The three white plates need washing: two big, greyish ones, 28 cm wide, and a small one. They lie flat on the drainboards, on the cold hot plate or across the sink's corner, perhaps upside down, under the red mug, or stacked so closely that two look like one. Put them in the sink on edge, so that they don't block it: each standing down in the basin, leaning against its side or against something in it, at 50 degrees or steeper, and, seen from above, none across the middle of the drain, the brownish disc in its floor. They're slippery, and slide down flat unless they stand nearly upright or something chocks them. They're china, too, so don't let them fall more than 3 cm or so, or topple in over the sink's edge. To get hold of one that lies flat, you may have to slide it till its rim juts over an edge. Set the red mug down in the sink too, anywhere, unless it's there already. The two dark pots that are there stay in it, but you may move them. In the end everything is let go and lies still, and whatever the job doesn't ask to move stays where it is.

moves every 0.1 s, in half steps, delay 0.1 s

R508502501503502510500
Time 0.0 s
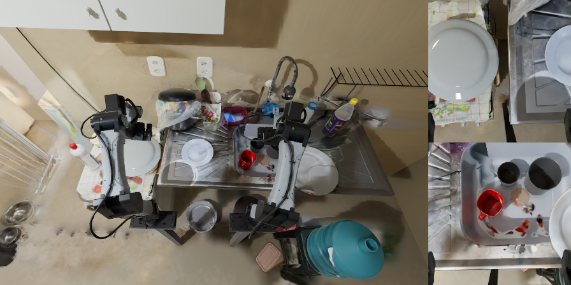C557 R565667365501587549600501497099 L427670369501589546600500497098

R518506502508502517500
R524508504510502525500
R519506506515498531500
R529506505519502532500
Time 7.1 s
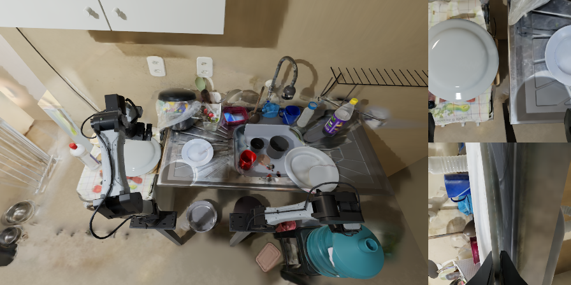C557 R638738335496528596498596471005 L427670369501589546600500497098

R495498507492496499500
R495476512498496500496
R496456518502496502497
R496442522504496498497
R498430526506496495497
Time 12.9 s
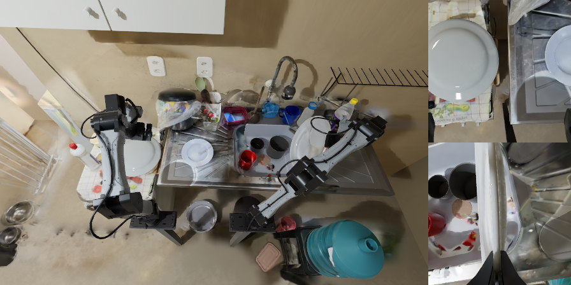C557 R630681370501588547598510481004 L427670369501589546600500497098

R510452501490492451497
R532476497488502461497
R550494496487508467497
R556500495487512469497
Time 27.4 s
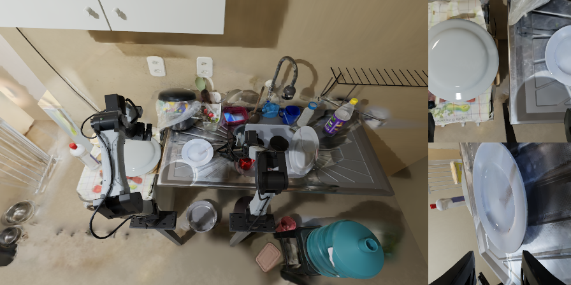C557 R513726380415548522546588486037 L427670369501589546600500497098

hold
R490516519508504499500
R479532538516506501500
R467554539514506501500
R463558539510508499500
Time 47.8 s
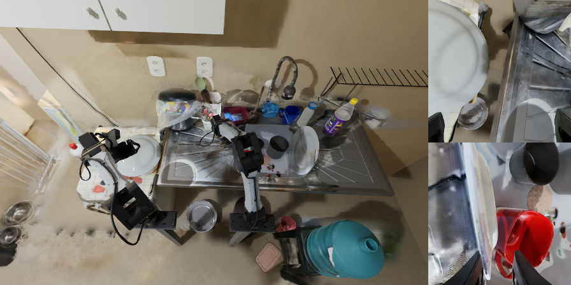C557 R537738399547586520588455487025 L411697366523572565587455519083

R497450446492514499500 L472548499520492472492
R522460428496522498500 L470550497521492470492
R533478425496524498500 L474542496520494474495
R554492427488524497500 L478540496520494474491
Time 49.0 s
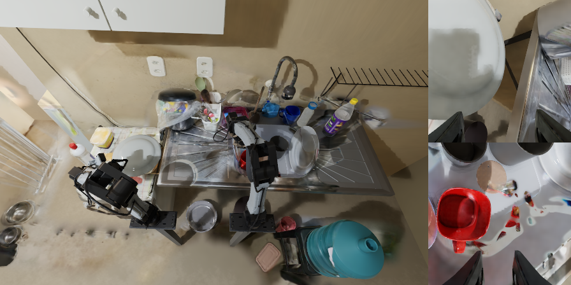C557 R557721385551585510580457458025 L395723359530553580557423529054

R562512450478516506500 L487526493518490478494
R575512445476518506500 L481540486519488470500
R562512448478516506500 L491530489516490474500
R558510451481514508500 L493526491518490476500
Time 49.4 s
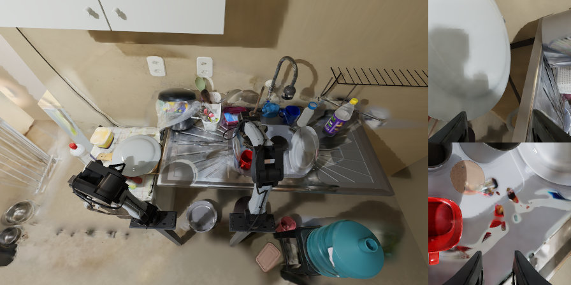C557 R569719382552585504574457449025 L391730357529547583547417530048

R558512449481516508500 L489522493520488478500
R571510445481520510500 L485534487519486470500
R558512453481516510500 L491528489518488474500
R527518461481506510500 L487528489518486472500
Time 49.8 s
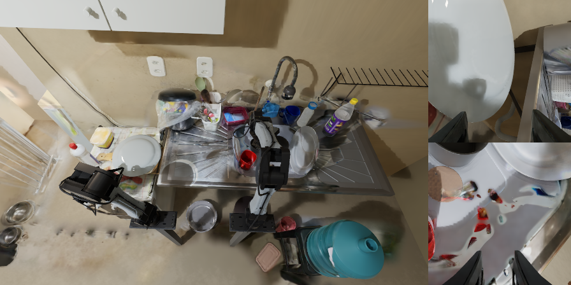C557 R578717378552585499569457442025 L388735355529542586537412530048

R497522470481498510500 L479526492520484474500
R488522475481496510500 L475530490520482472500
R488522475481496510500 L477526490518482476500
R488522477481496510500 L481516494516486480500
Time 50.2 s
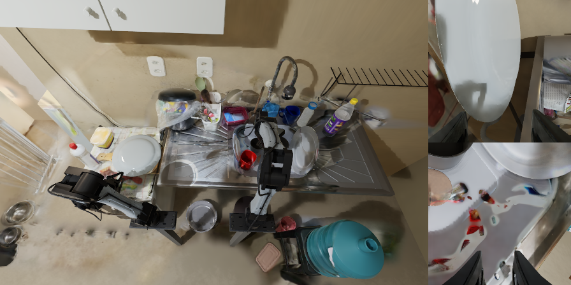C557 R583716376552585497566457439025 L386744352527535590522407530048

R488522477481496510500 L484510495514488481500
R488522479483498510500 L488508497512490481500
R491522485487498509500 L492504497513490483500
R493520491491500507500 L494504497511490483500
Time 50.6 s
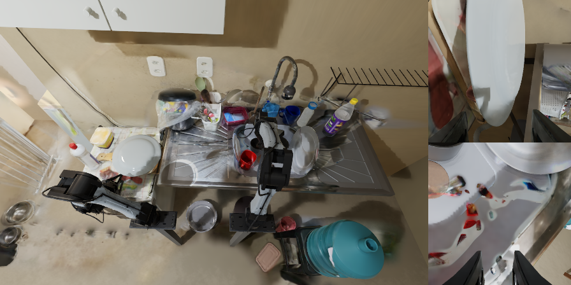C557 R582716374551586494568456442025 L384749351525532591515405528048

R495518494492500505500 L494504497511490483500
R500514498 L494504497511490483500
R502508500 L494502497511490483500
L496498498511492485500
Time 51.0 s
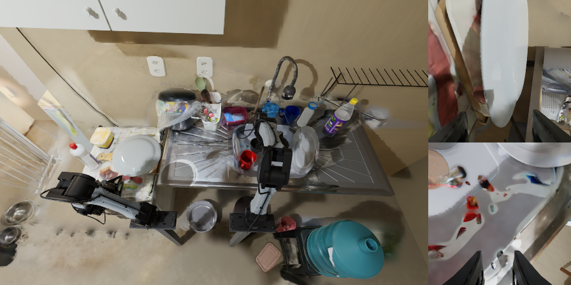C557 R581719373548587490570455444025 L384751350524530592511405528048

L496492500511494487500
L498490500509494489500
L500488500509494489500
L502488500509494487500
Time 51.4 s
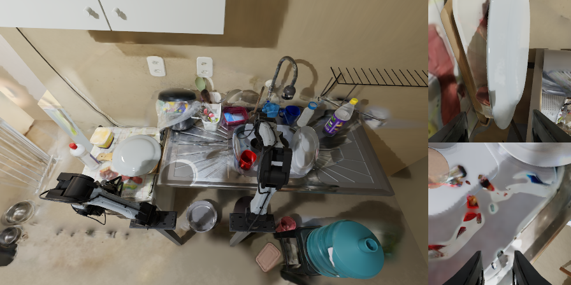C557 R581719373548587490570455444025 L383752350523530592510405528048

L502488500509494487500
L504490500507496489500
L506494499505496490500
L506496501503498492500
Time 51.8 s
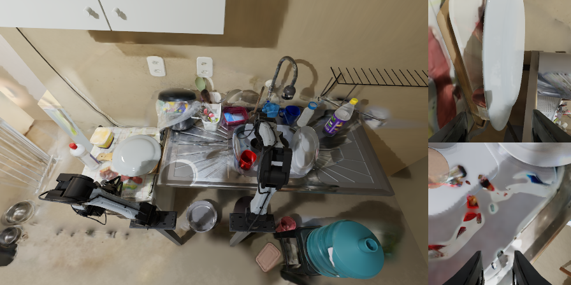C557 R581719373548587490570455444025 L382751350522527594508404525048

L506498499501500494500
L506500499
L504500500
hold
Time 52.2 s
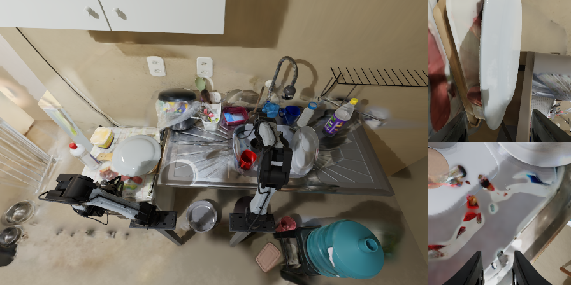C557 R581719373548587490570455444025 L383750350523524594503403524048

hold
hold
hold
hold
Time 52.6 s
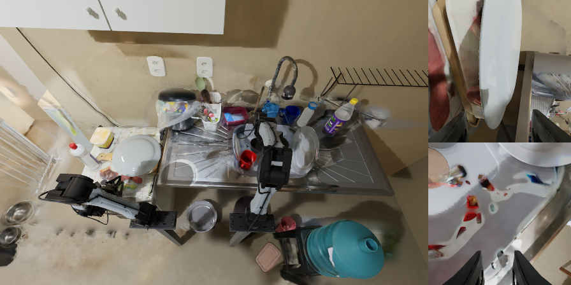C557 R581719373548587490570455444025 L383750350523524594504403524048

hold
hold
R520488482502506502500 L488516519505500508500
R541478464501512506500 L475530538509502515500
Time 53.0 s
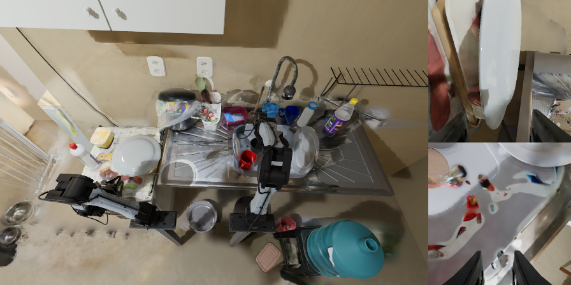C557 R582719373548587490570455444025 L383750350522524594505403524048

R557468447501516508500 L465542555512502523500
R561454442505516510500 L473530561512502519500
R555446439507516509500 L481512556509500515500
R551448441507516511500 L488498549507496509500
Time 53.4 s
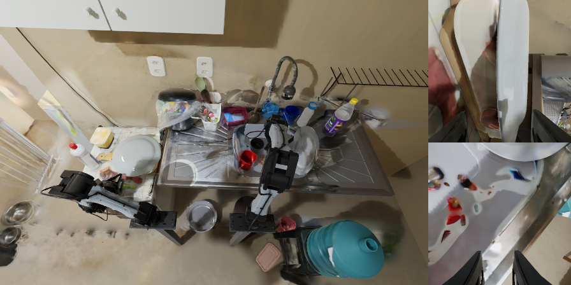C557 R591717368546588485565456438025 L380756356522523595511403521048

R551452441507516511500 L500494546504498504500
R551452445509514509500 L512494545504500500500
R552446451513514507500 L518498543502500498500
R552442455516514505500 L521504528500500496460
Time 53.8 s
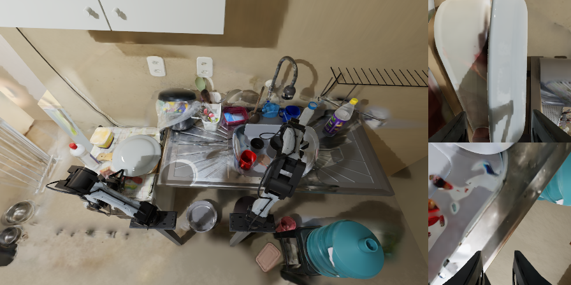C557 R603713357540590480557459429025 L382756363523522595510402520048

R555440459518514504500 L519508514497500494460
R555440459520514502500 L516508505496500496471
R555440459520514502500 L514512501494500499487
R555440459520514500500 L516510501494500497487
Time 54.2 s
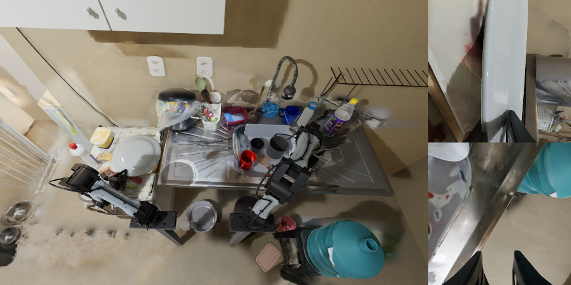C557 R614708348535591480549463421025 L384756365525519595505402519013

R557438459522514498500 L518510498493500495487
R557440459522512496500 L520492498493500493490
R555442459524512496500 L522474498493500491490
R557442459524512494500 L524458498495500488490
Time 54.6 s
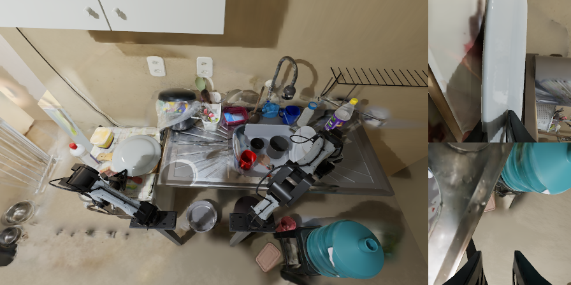C557 R625703339533593481540468414025 L385755365525519595505402518013

R557442461523512492500 L520446496495500490490
R559442461525510492500 L520446494495500490489
R561446462525510492500 L519448492495500490490
R543460482519504492500 L517466492493498493492
